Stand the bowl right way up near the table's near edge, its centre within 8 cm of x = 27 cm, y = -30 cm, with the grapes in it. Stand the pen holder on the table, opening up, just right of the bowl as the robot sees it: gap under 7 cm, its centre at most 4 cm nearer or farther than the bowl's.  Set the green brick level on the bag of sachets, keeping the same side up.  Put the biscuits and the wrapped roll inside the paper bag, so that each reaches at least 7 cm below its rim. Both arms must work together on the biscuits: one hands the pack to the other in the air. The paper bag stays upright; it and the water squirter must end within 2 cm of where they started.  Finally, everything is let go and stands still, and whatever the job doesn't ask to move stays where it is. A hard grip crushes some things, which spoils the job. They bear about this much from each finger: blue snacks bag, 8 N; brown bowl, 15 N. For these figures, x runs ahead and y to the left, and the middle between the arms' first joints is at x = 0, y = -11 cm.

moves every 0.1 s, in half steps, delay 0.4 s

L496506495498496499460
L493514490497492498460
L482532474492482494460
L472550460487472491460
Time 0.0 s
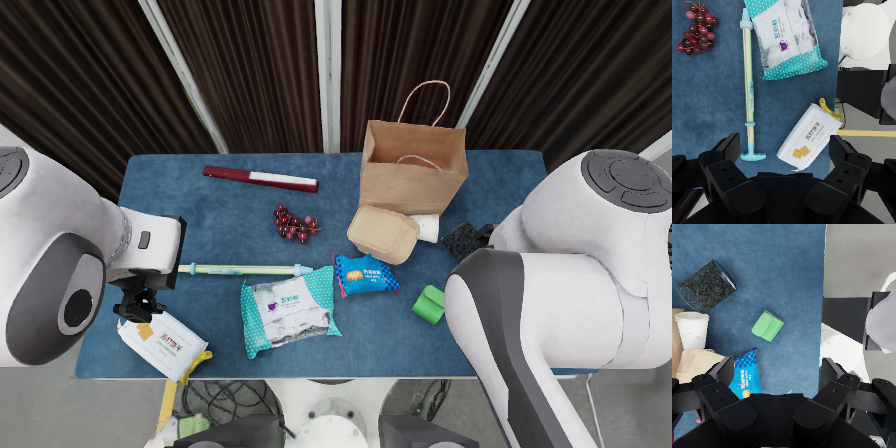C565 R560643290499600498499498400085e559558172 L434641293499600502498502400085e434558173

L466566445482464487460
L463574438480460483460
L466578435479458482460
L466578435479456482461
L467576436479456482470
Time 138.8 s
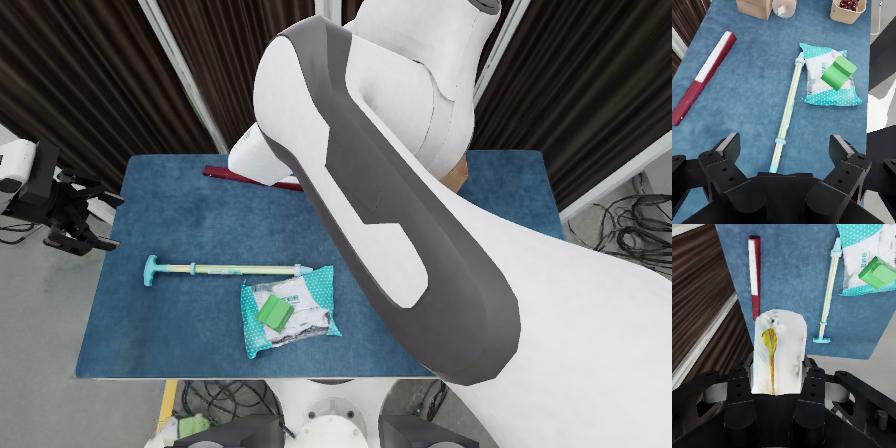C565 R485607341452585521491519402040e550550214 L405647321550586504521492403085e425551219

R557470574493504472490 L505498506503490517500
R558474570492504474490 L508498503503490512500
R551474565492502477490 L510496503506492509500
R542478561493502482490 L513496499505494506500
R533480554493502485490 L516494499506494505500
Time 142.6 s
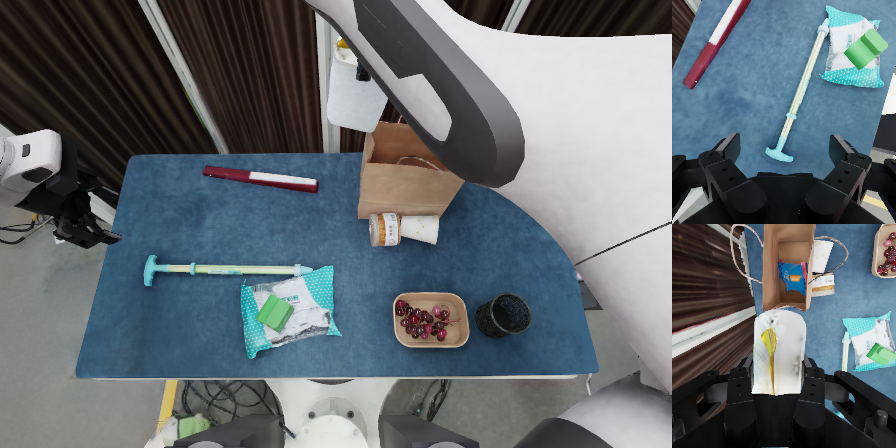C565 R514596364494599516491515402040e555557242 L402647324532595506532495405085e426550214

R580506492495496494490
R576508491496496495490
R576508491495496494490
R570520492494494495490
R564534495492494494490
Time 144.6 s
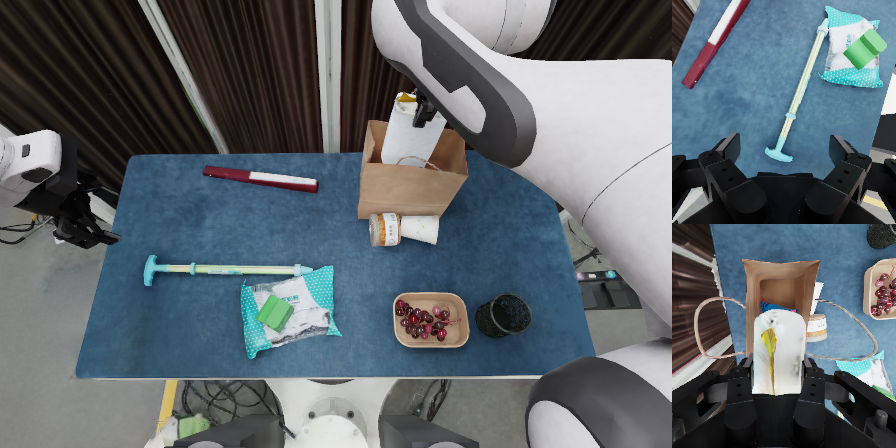C565 R540630367499600501490501400040e561559247 L402647324532595506532495405085e426550214

R499550502504498505490
R500544503
R500540503
R499538504
R499532504
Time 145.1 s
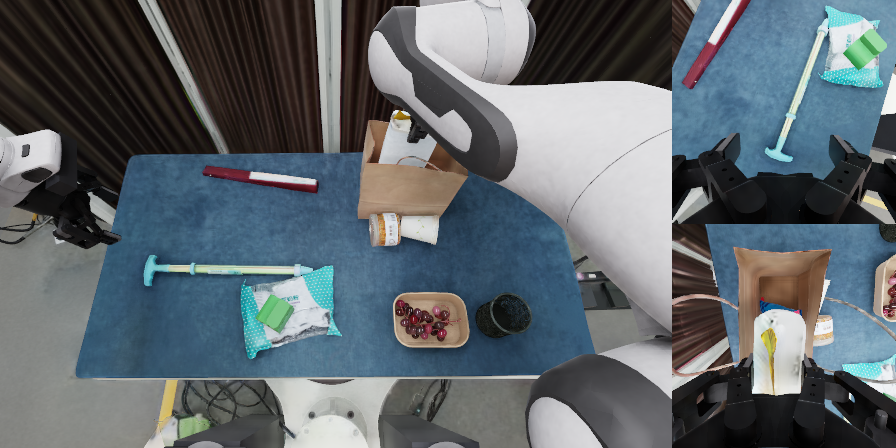C565 R539640366498600502490502400039e561560248 L402647324532595506532495405085e426550214

R499530504
R501530506
R501530506
R501528506
R501528506
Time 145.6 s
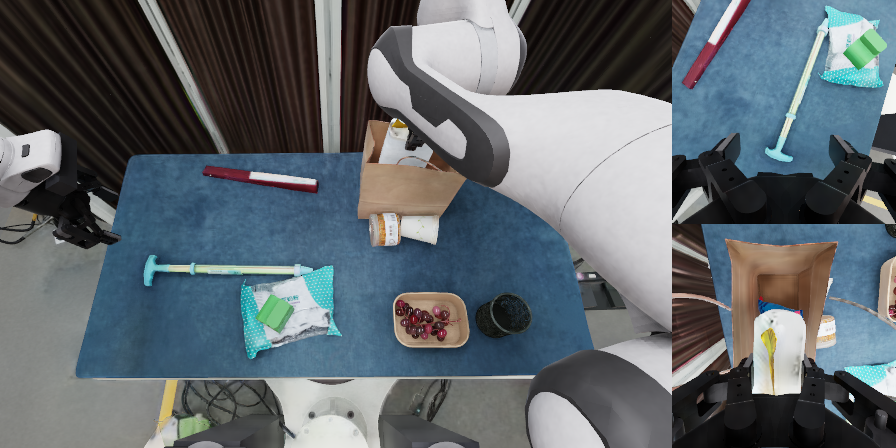C565 R539644366498600502490502400039e561560248 L402647324532595506532495405085e426550214

R499526504
R500522503503498502523
R500520503503498502523
R502518504503498502523
R502516504503498502515
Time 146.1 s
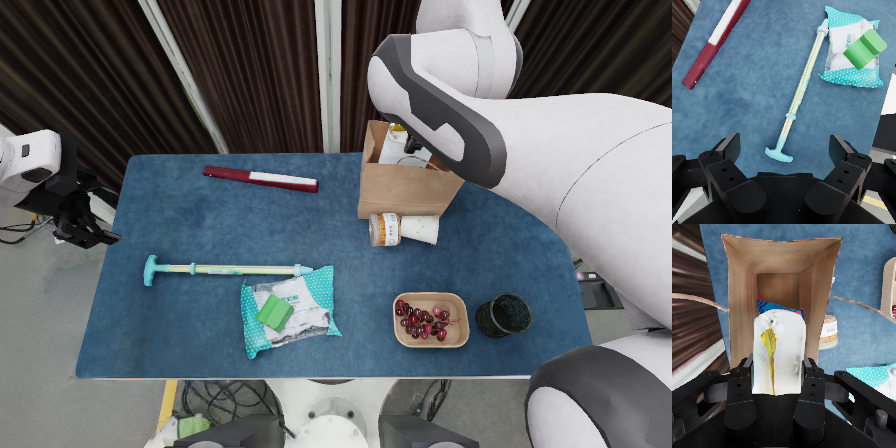C565 R539647367497600502490502400039e561560249 L403647324532595506532495405085e426550214

R500516503503498502507
R502516501
R500516500
R500512497
R497506498
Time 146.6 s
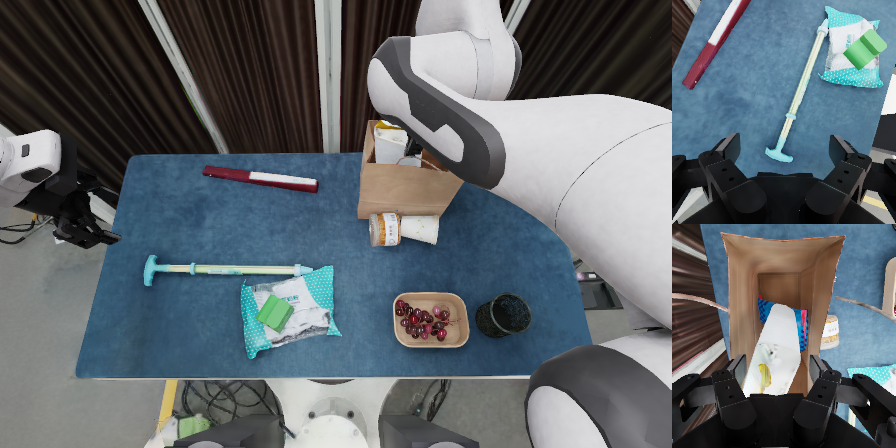C565 R539647367497600503490503401062e561560249 L403647324532595506532495405085e426550214

R497500498
R497498498
R497498498
R497498498
R498498499
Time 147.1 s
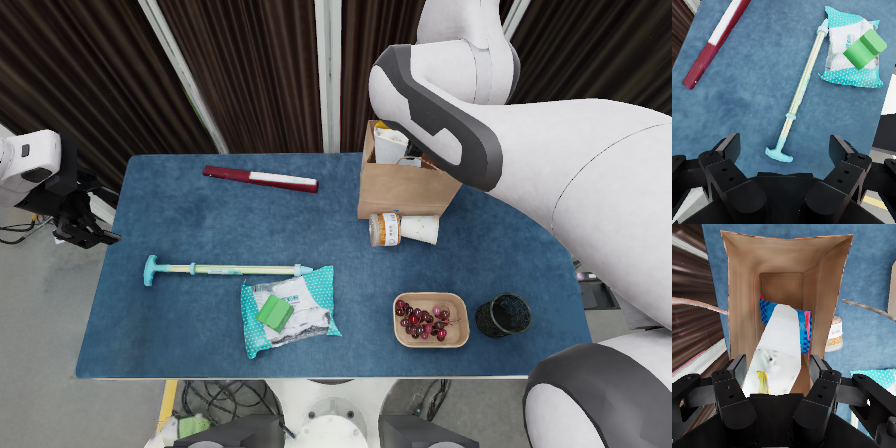C565 R540649367497600504491503400062e561560249 L403647324532595506532495405085e426550214

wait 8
R501490498
R501482498
R501458498
R501438498
R502416497
R504402498
R507392500496500499523
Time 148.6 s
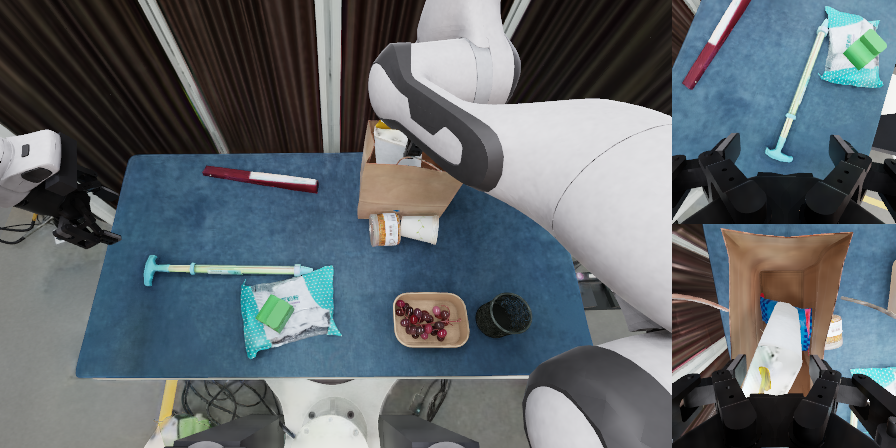C565 R539648367496600505491504400062e561560248 L403647324532595506532495405085e426550214

R510390503496500499523
R516392505496500499519
R519396504496500499510
R518418506
R515440506
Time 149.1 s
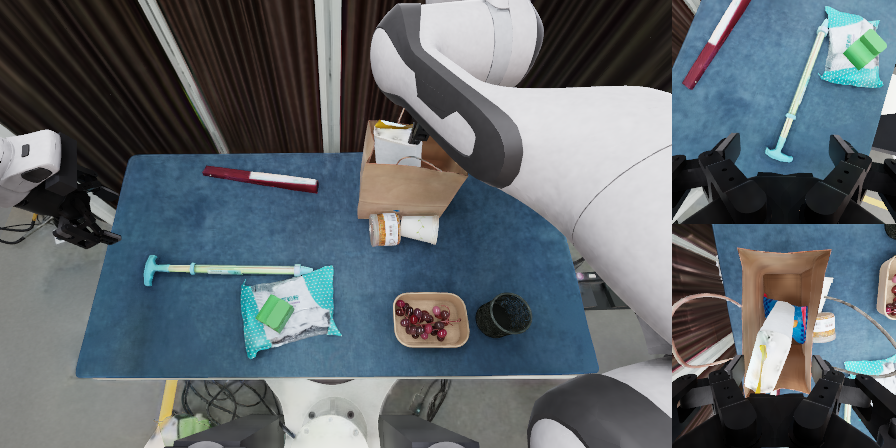C565 R540631366497600505491505401074e560558244 L403647324532595506532495405085e426550214

R511466508
R508486506494500501500
R507496508494500501500
R505500506494500501500
R504500508
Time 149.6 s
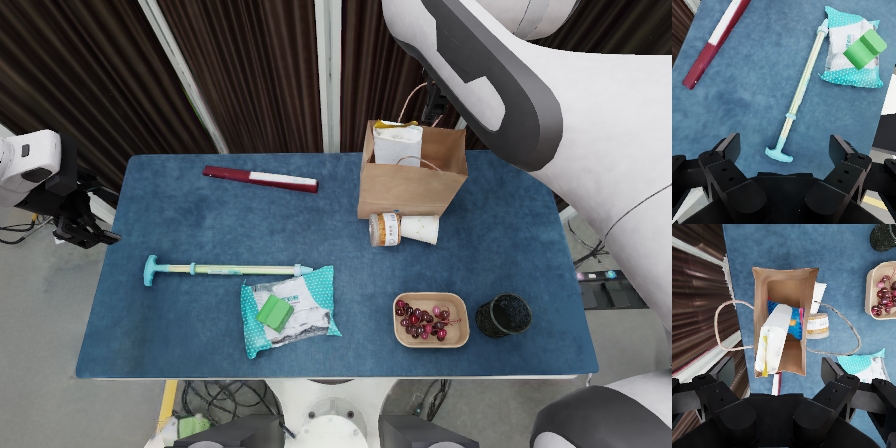C565 R542615366497600506491506401085e560557243 L403647324532595506532495405085e426550214

R504500508
R505500511
R505500511
R503502510
R501500506
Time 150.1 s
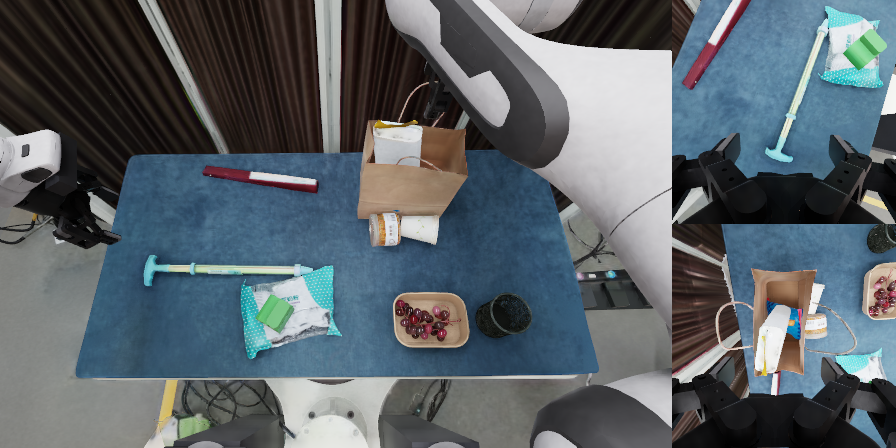C565 R542615365497600505491504400085e560557243 L403647324532595506532495405085e426550214

hold
hold
hold
R502498497
R502500497
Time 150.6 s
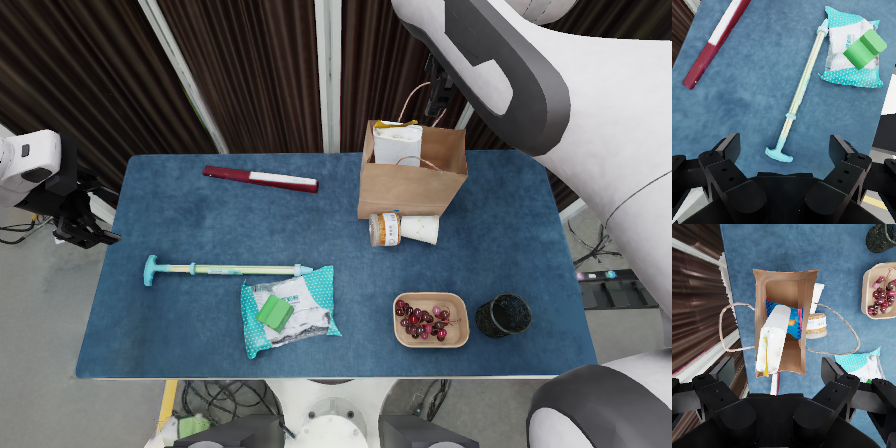C565 R542615367496600503491503400085e560559246 L403647324532595506532495405085e426550214

R502500497
R502500497
R502500497
R502500497
R502500497
R502500497
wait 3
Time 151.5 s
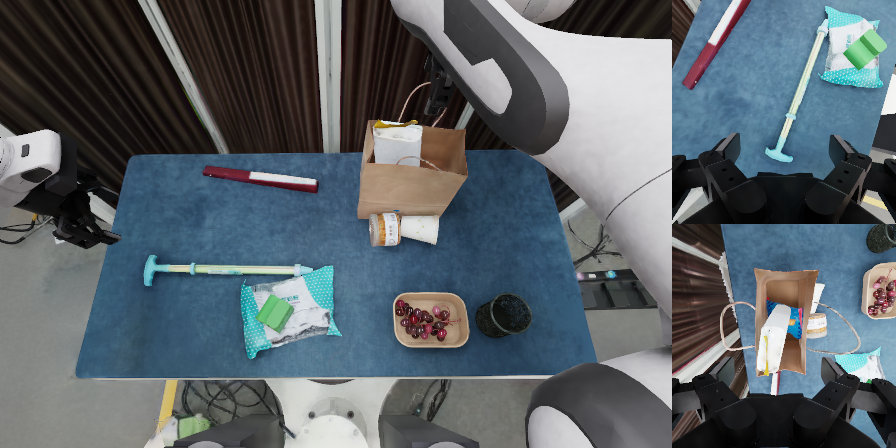C565 R542615367497600503491503400085e560559246 L403647324532595506532495405085e426550214

hold
hold
R501502496
R501502496
R500502497
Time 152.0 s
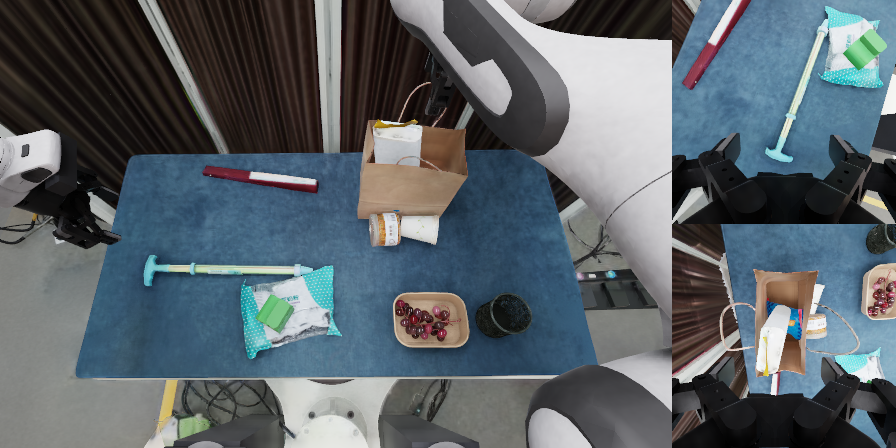C565 R542615367497600504491503400085e560559246 L403647324532595506532495405085e426550214

done
